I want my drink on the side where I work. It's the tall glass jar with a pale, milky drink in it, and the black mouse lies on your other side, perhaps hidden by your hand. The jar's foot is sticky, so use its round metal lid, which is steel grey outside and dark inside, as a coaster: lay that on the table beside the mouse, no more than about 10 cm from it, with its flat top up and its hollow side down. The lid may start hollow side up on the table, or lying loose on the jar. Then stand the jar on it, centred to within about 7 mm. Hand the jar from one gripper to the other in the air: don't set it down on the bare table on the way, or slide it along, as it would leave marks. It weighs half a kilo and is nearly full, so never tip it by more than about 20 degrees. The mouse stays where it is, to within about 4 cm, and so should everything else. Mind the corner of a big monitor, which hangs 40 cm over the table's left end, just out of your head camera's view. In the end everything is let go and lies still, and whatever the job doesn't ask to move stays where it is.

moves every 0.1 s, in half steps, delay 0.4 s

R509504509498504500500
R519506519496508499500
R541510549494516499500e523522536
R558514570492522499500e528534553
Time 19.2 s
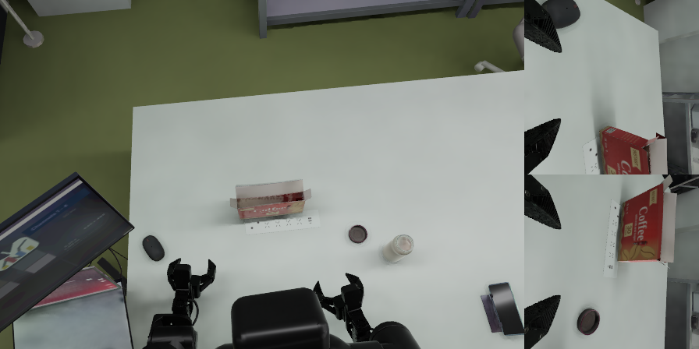C567 R551840305478561576596502526095e585747189 L437842321501560580600502497095e441764192

R573516590490524497500
R584520598486530498500
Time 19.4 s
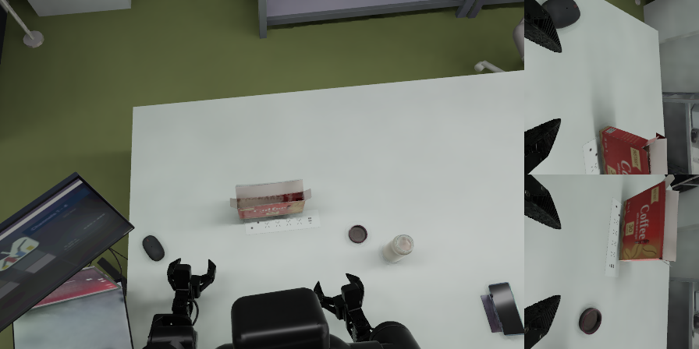C567 R552841305479562576597502525095e585748190 L437842321501560580600502497095e441764192

R587518606488532498500
R584518610490532497500e502550604
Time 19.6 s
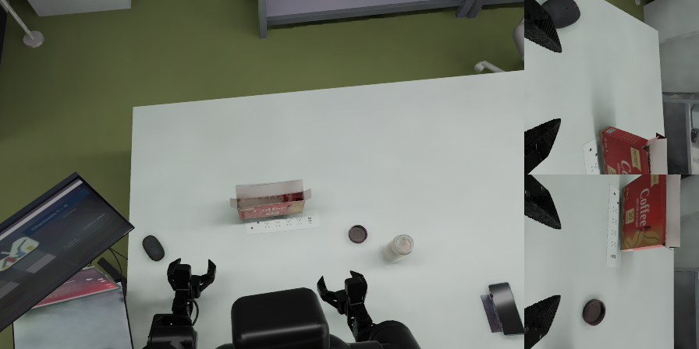C567 R557843310485565575599503517095e586750194 L437842321501560580600502497095e441764192

R570522598492526499500e511538603
R559522588492518497500
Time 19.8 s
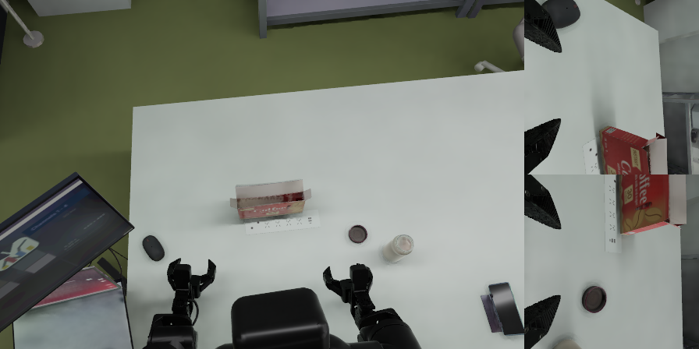C567 R565846318493570572600502508095e587755200 L437842321501560580600502497095e441764192

R538520558494512497500
R516512543500506500500
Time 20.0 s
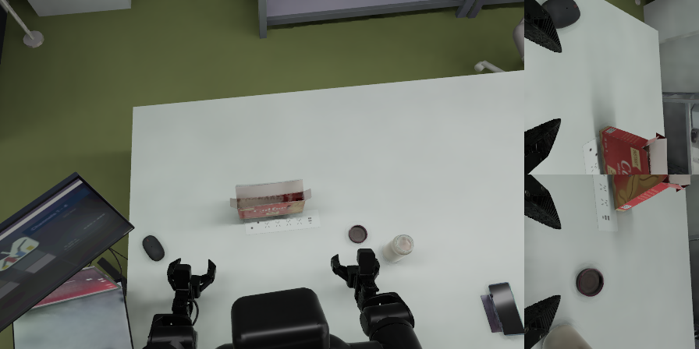C567 R574849327502573568600502495095e585760209 L437842321501560580600502497095e441764192

R505510517e511500522
R501504506e515496510
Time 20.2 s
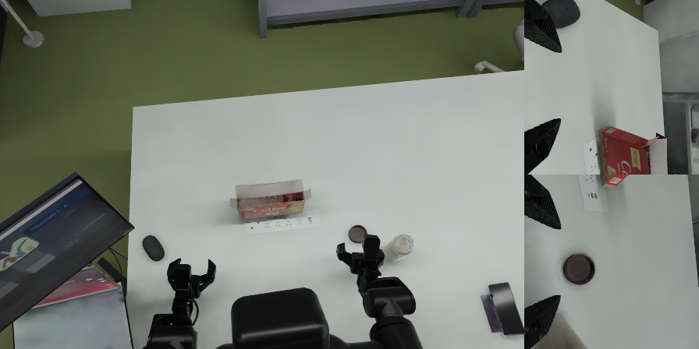C567 R581852336508576565599500487095e586764218 L437842321501560580600502497095e441764192

R502500500
hold
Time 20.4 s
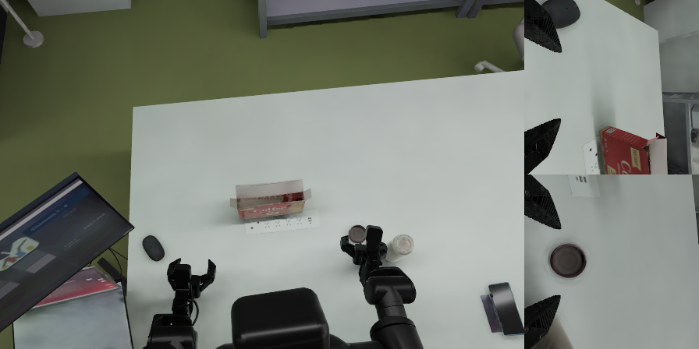C567 R584854341511577563599499483095e585766224 L437842321501560580600502497095e441764192

hold
hold
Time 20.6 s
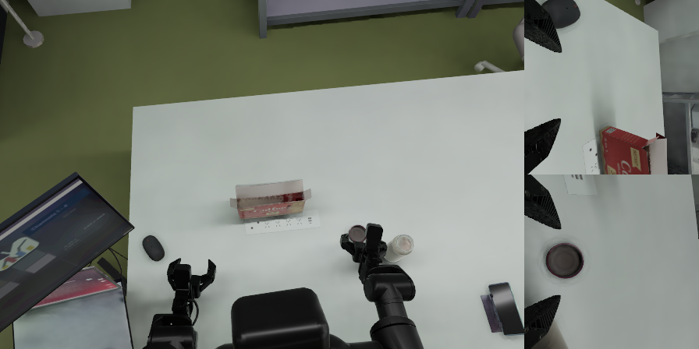C567 R585855342511577563598500483095e586766226 L437842321501560580600502497095e441764192

R499504504
R499508506
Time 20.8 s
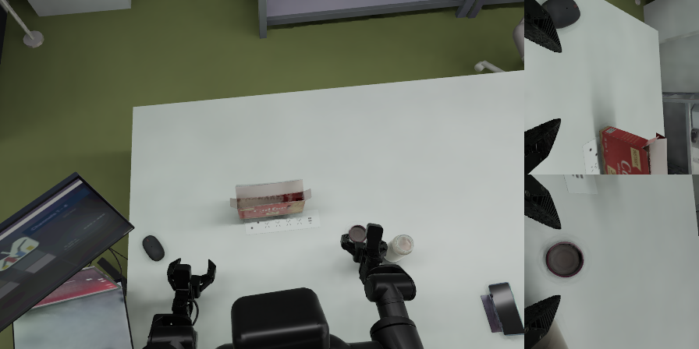C567 R585855342511577563599500483095e587766226 L437842321501560580600502497095e441764192

R498518510
R498526512
R498536516e505502531
R497540520e506502539
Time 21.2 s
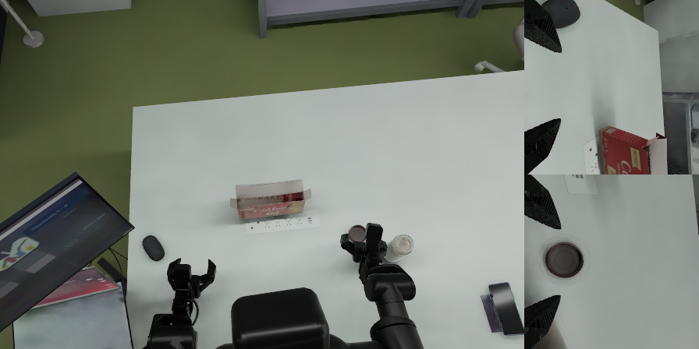C567 R585855343511577563599500483095e587766227 L437842321501560580600502497095e441764192

R503536519
R499530518
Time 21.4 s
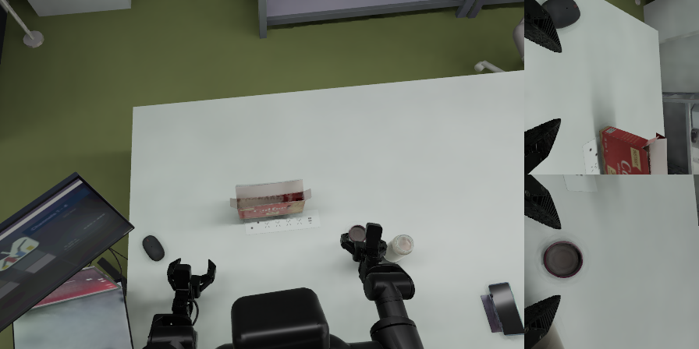C567 R585857344511576563599499483095e586766228 L437842321501560580600502497095e441764192

R498522514
R495514507
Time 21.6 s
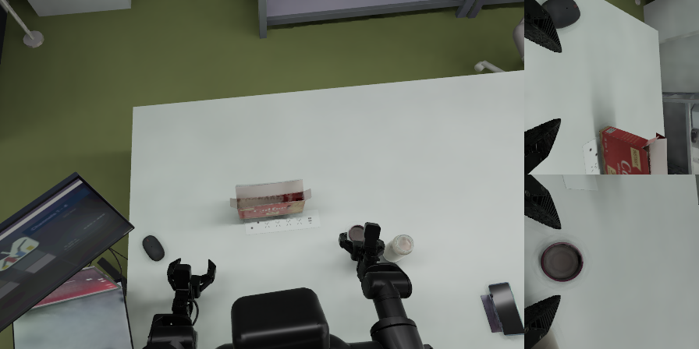C567 R584861345511577563598500483095e586767231 L437842321501560580600502497095e441764192

R497506504500500500460
R498504502500500500460e507498505
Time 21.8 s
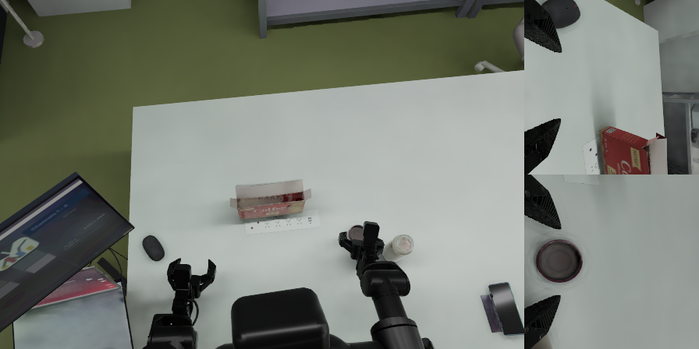C567 R585864347511577563599500483095e586767235 L437842321501560580600502497095e441764192

R498502502500500502460e508498503
R502500500500500500460
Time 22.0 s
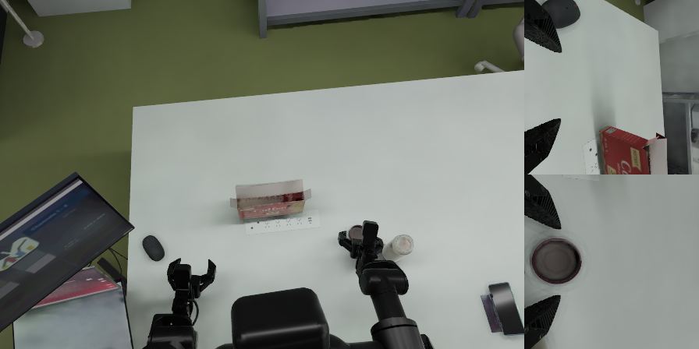C567 R585866348511577563599500483095e586767237 L437842321501560580600502497095e441764192

R502500498500500500460
R502500500500500500460
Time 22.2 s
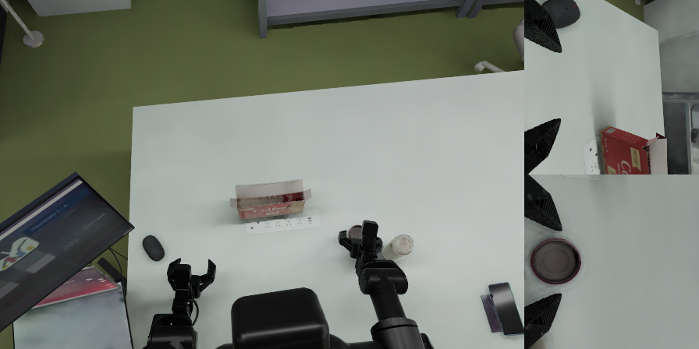C567 R585867348511577563598500483084e586768237 L437842321501560580600502497095e441764192

R500500500500500500460
hold
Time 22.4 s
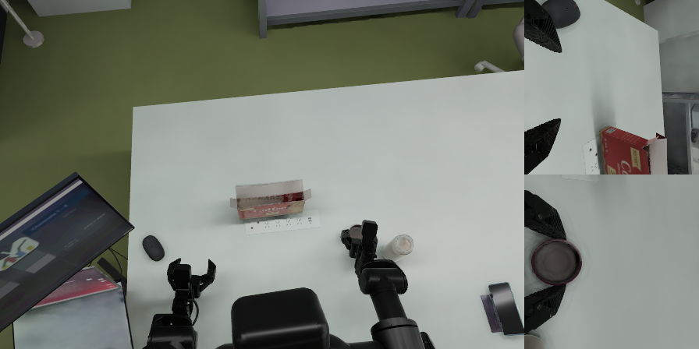C567 R584867348511577563599500483067e586767238 L437842321501560580600502497095e441764192

hold
hold
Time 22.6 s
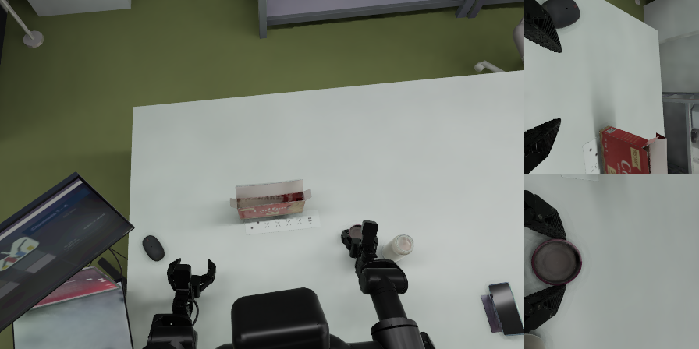C567 R585867348511577563599500483068e586767238 L437842321501560580600502497095e441764192

hold
R500490500
R500480500
R498454498 Le464496500
R497436495502500502490 Le453494503
R473424492510500512490 L507496497500506498500
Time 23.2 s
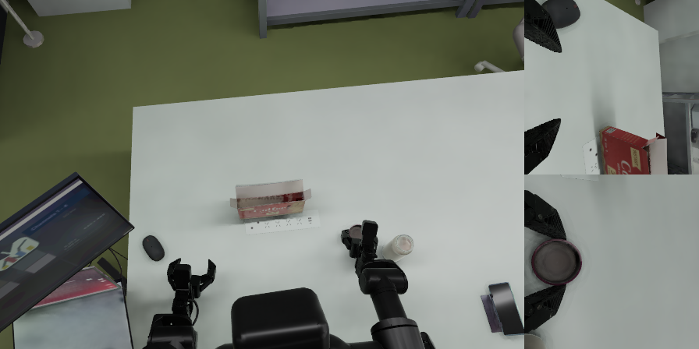C567 R584867348511577563599500483068e586767237 L437842321501560580600502497095e441764192

R454426481515500519490 L513490496501506492500
R423438462524500530490e504482420 L519476493504512484500
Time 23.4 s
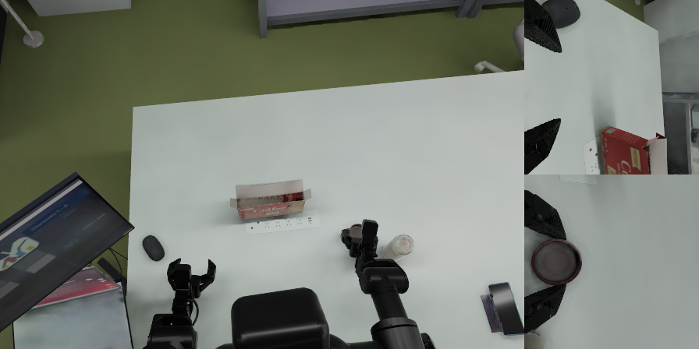C567 R584864348511577563598500483068e587767236 L437842321501560580600502497095e440763192

R400446454530500541490e491480412 L530464490505518479500e433476488
R388460438528498543490 L533458485506520477500e427470489
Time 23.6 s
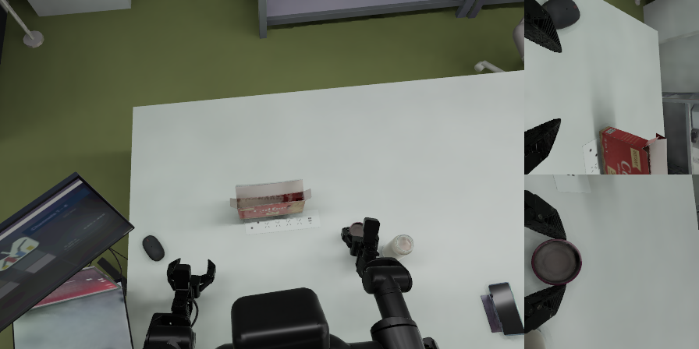C567 R582856349509576565598503483068e589766232 L437841321502560580600502496095e436763192

R386460440528500543490 L543454482506526473500
R383458444528500545490 L546454479507526471500
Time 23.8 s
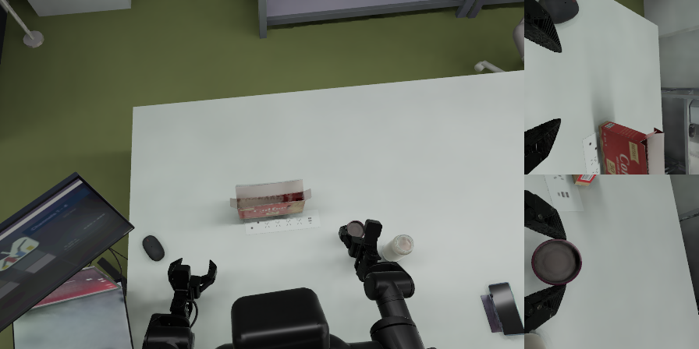C567 R577848348503570571598513483068e590765226 L440840320508559580600498492095e435762191

R383458444529500547490e464490456 L539452482507526471500
R393464447519500547490e484492473 L541452482505526470500
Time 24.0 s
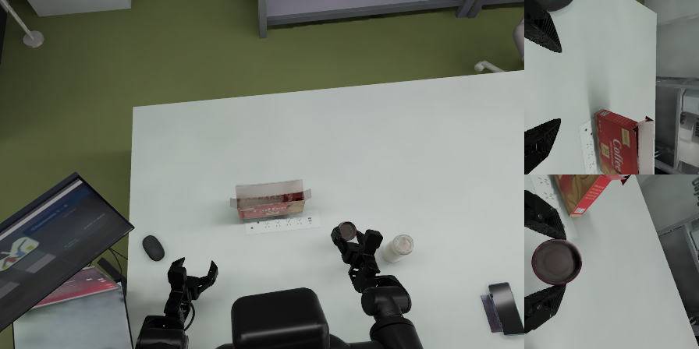C567 R566841344493561579595529486068e588763217 L443836320518556581598489485095e430760190

R396472450507496546490 L537454485505524470500
R413468462494494550490 L541454486507524471500
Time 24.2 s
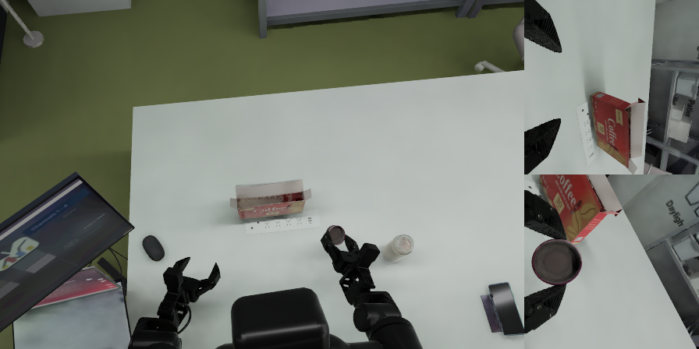C567 R555835339483549586589545492068e584762210 L449830318533551580594479474095e425758189

R422470468484490552490e533490499 L540454488507524471500
R431464473482486552490e553490512 L540454488505524468500
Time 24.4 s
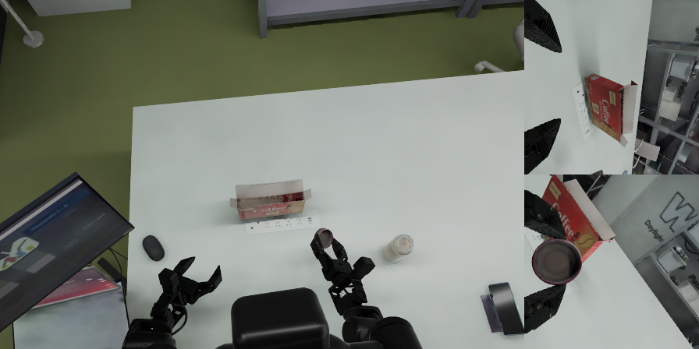C567 R543830335476536590579561497068e580761206 L455825316547544577588469464095e422756189

R430468471478482551490 L540454488505524470500
R431466475476484551490 L540454490505524470500
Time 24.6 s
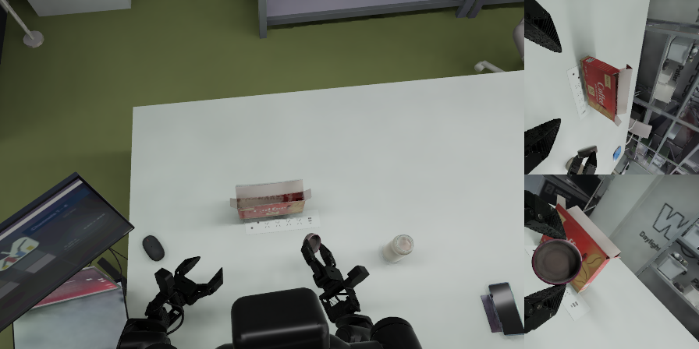C567 R533827330469530590567574499068e579760204 L460820314559536572580461454095e420756190

R435464478478484551490 L542452490505526468500
R438464480478486553490 L535458493504522472500
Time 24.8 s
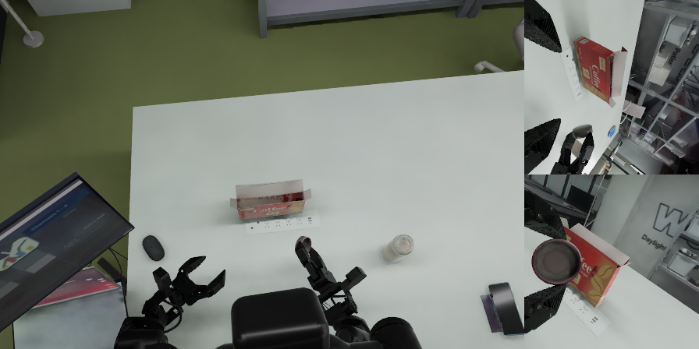C567 R526824327460529587551586495068e582759204 L465814312570526567570454446095e418756192

R440468481476486551490 L531462497504518476500
R439470478478486551490e515512537 L520474499502512484500
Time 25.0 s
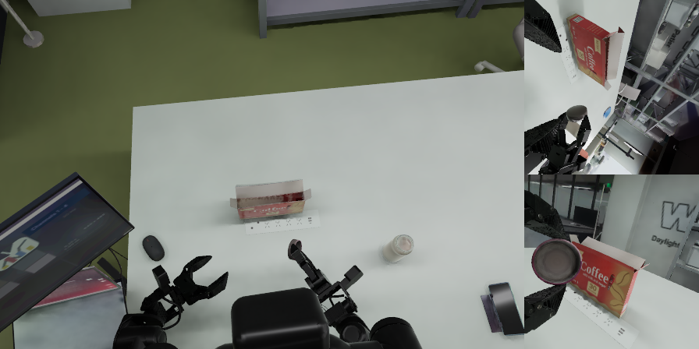C567 R518821324449528582533594489068e586758205 L470809310578517560559448438095e417757195

R437468478478486551490e510514542 L512486502500506490500
R433472474476482551490 L504494503
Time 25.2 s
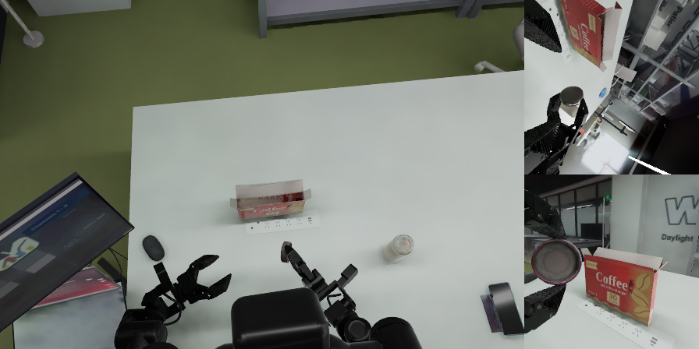C567 R511817321440523576514597482068e587759207 L474804308585506552546443431095e416759198

R435470478476484553490 L497500506
R442476483479488545490 L495502505
